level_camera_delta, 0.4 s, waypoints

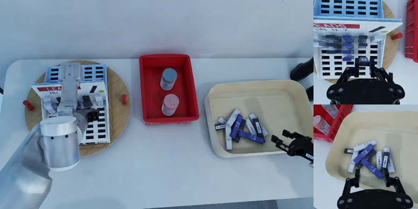R 445 724 187, -46 65 61, 88 24 40, 45. L -130 684 236, -3 85 53, 100 -3 9, 19. Camera 868, 9 93 36, 100 -10 0

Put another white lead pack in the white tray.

R507503502500489480501 L498506510497500501488
